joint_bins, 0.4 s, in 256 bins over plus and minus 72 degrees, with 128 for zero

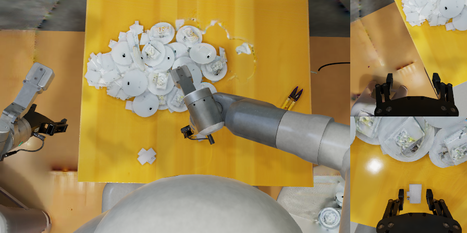R joints 48 16 -97 -75 120 39 -57, 306 -31 21, 0 0 -100, 42 -91 0, 39. L joints 29 49 -7 -123 -33 65 -13, 302 315 173, 36 -15 -92, -40 -91 -1, 69. Camera 124 22 1261, 17 1 -99, 4 -100 0

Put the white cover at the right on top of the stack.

127 127 128 130 126 128 130 123 128 128 128 128 128 128 128 255
